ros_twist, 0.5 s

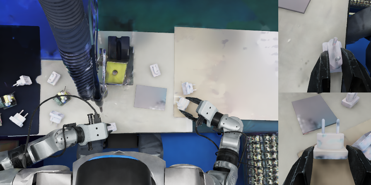R 183 -227 29, 44 75 -50, 86 -52 -2, 43. L 107 35 33, 13 -76 -64, -98 -18 1, 12. Camera 142 -4 857, 10 -8 -99, -1 -100 8

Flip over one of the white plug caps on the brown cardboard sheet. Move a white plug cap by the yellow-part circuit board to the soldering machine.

right_twist: {linear: {x: -0.006, y: -0.013, z: -0.023}, angular: {x: 0.00, y: 0.00, z: 0.00}}
right_gripper: {position: 0.041}
left_twist: {linear: {x: 0.002, y: 0.002, z: -0.014}, angular: {x: 0.00, y: 0.02, z: 0.00}}
left_gripper: {position: 0.010}
